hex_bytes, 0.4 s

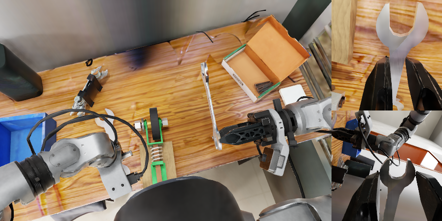R 103 486 108, -97 2 -25, 6 -95 -30, 39. L -121 665 94, 4 100 3, -92 5 -39, 18. Camera 698, 0 95 31, 100 0 0

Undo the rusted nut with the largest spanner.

800800800800800800FFF80580E8378107F7819FFF
